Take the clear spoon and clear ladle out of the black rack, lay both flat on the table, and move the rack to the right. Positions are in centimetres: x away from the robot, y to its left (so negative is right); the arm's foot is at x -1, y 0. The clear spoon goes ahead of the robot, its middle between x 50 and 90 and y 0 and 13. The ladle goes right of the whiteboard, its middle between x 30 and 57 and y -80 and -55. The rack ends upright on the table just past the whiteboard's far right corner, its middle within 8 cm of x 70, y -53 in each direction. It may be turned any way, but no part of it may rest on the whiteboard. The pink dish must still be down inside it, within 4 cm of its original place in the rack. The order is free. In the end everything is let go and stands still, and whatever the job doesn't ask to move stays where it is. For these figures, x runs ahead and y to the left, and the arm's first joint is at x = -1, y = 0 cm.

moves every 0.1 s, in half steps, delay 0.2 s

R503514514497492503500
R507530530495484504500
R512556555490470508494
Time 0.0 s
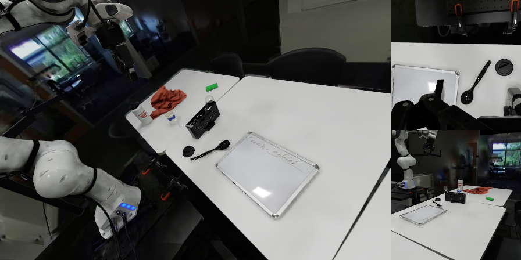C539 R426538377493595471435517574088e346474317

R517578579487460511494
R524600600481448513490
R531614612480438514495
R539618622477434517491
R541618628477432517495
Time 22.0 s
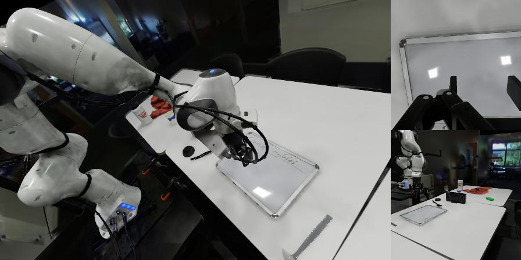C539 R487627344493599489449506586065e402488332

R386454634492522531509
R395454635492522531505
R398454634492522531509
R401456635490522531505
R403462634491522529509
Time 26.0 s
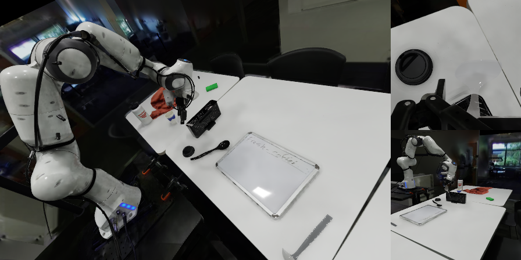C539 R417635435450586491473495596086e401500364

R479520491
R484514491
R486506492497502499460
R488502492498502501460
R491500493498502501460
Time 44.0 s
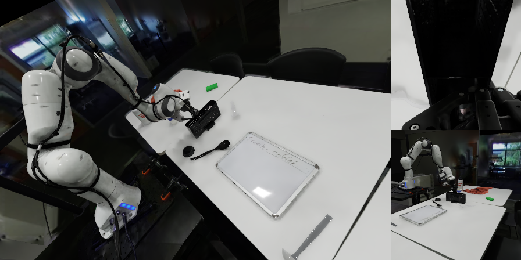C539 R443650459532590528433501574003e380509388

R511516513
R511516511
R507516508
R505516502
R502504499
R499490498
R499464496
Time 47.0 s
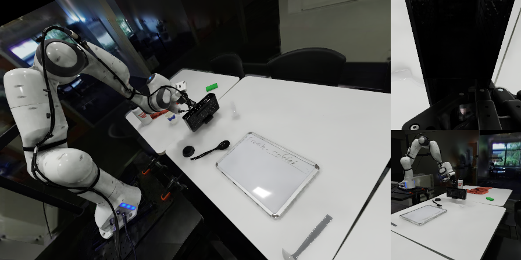C539 R446635458533590529435500576003e380499379

R590446370
R600448362
R606452360502496499497
R610460365
R612470371503496497497
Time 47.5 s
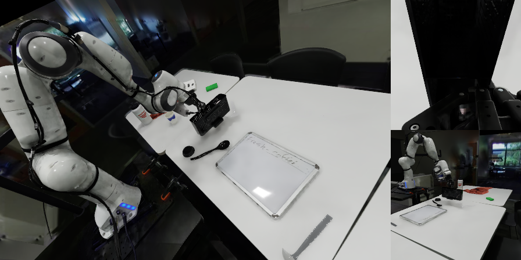C539 R466631435533591527436501577003e391494365

R614480377501494497497
R618488381501494497497
R625492388
R633498393
R639504397
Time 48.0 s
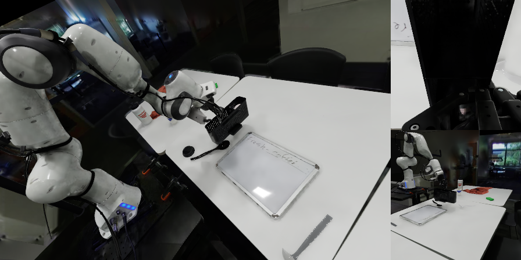C539 R488628409533590527437500577003e405494345

R641508398501496497497
R644510400
R647510401
R645510403
R645508403503498497497
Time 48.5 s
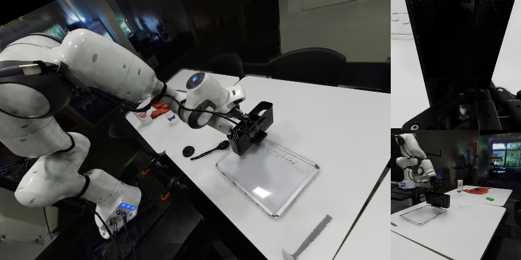C539 R512630385533591526437501578003e416501327

R642508407
R639508408
R631508415
R628506418
R621504423
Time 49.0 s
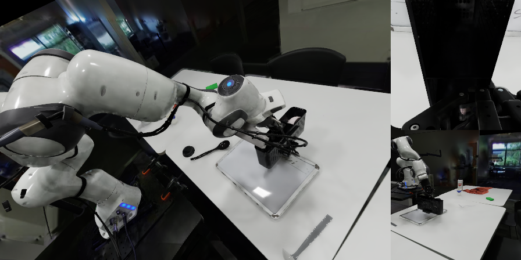C539 R535632363534590526438501578003e424512314

R616504427
R611504431504498499497
R607504432
R603504434
R602502435504500499497
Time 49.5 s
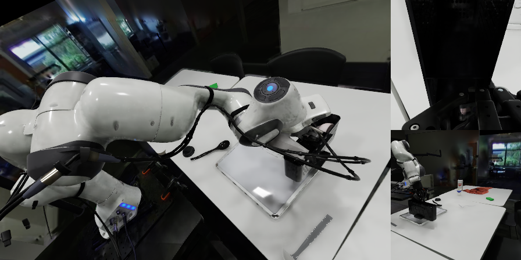C539 R553633347533591525437501578003e429524307

R597514440
R592524444
R576544463
R561560481504500494497
R543568501502500495497
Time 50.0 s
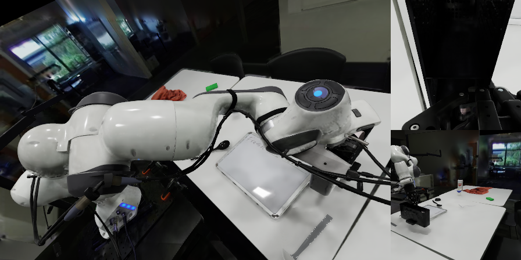C539 R566635333533591526438500578003e433539307

R531568510
R524556512
R521544511
R518532508
R517526504
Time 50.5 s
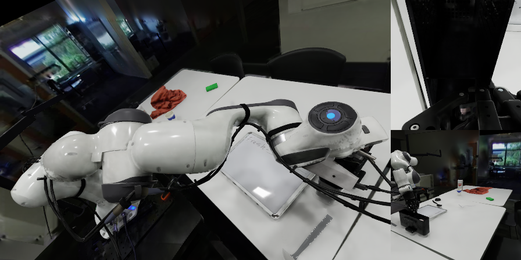C539 R569648333533590527438499579003e436552309

R514520503
R514518503
R510516503
R508516504
R507514502499498498536
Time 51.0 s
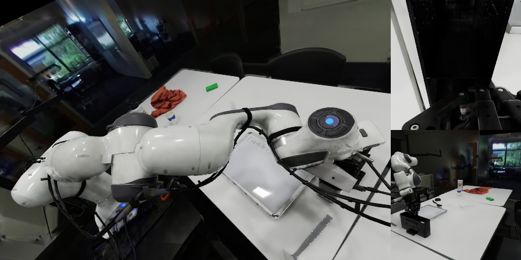C539 R571650334534590527438500579003e436556311

R505514502499498498536
R504514500499498498535
R503514503499498498526
R503514503500498500517
R501516504500500500509
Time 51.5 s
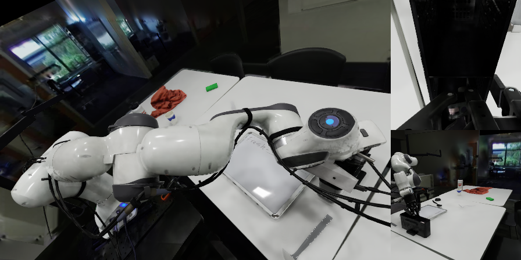C539 R571650334534590527438500578031e436557311

R501516504
R500516504
R501516504
R501516504
R501516504
R500516504
R500516504
R499514503
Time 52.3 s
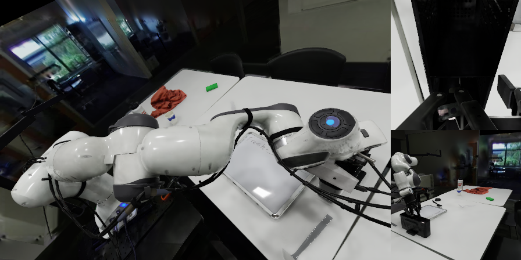C539 R571650334535590528438500579040e436557311

R500510500
R502510499
R502508499
R500510500
R500510500
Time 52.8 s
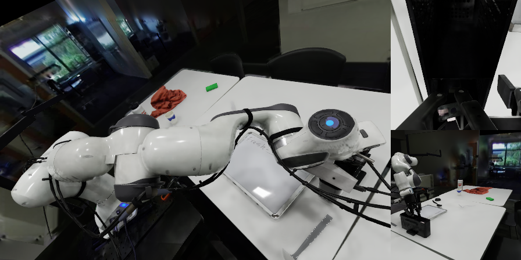C539 R571651334535590528438499579040e436557312

R500510500
R500510500
R500510500
R498510501
R498510501
R498510501
R498510501
R500500500
R500488500
R500466500
R498446501
R489422500496498501509
R477408500497498503509
R455406500498498505526
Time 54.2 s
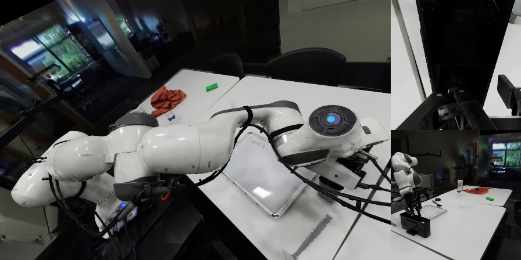C539 R574645335537589528438501579042e436554312

R436410494498500507519
R426422491499502509530
R424432492499502509521
R430448494500502506519
R437458498500502504511
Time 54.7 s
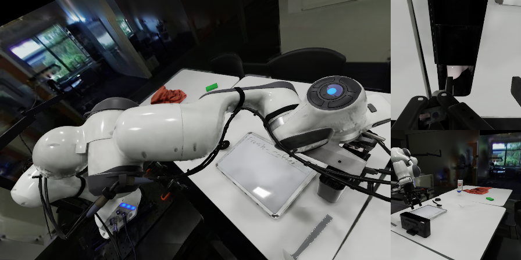C539 R571628335536589527437502577077e434540308

R449476500500504504507
R458488503
R467494504
R474496503
R477496500
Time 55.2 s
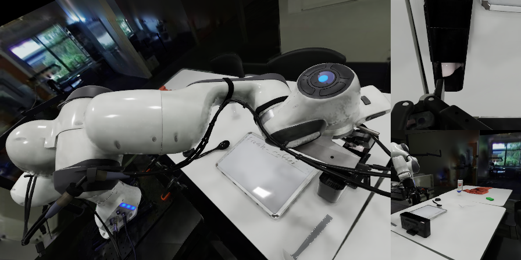C539 R566624334535590527437501577088e431530305

R480496499
R478498499
R479500501
R480504503
R482504504
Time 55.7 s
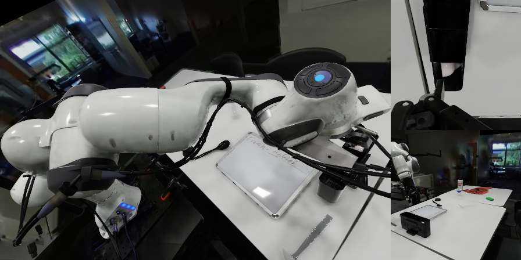C539 R565623334535590527437501578088e431529305

R482504504
R484504504
R484504504
R484504504
R484504504
R484504504
R484502504
R488500502
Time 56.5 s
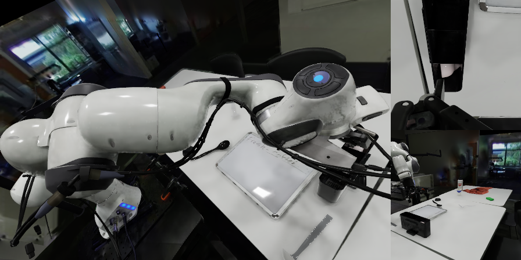C539 R564623334535590527438501578088e430528305

R493498503
R496498501
hold
hold
hold
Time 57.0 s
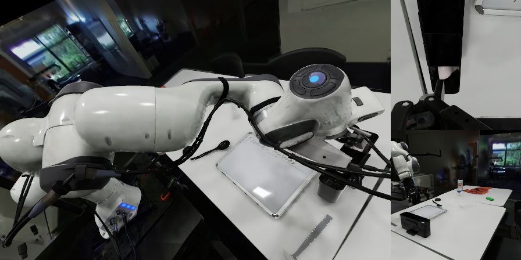C539 R563623334534590527438501578088e430527305

hold
hold
hold
hold
hold
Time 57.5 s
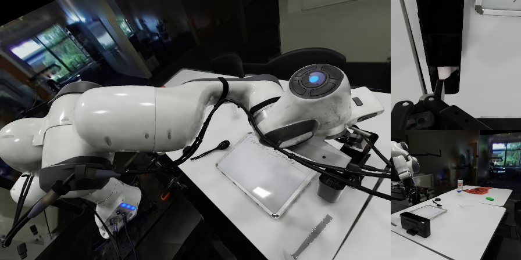C539 R563623334534590527438501578088e430527305

hold
hold
hold
hold
hold
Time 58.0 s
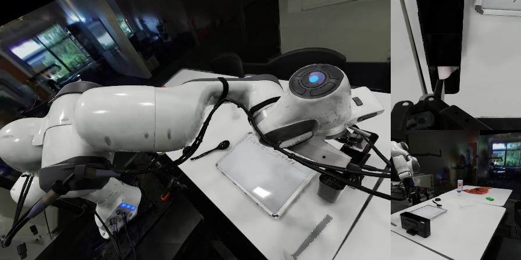C539 R563623334534590527438501578088e430527305

hold
hold
hold
hold
hold
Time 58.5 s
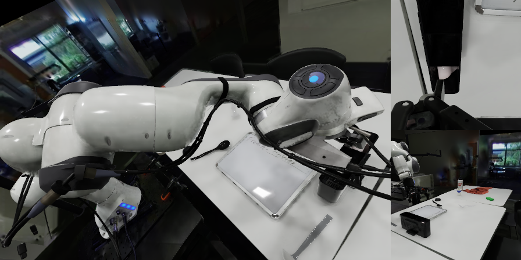C539 R563623334534590527438501578088e430527305

done
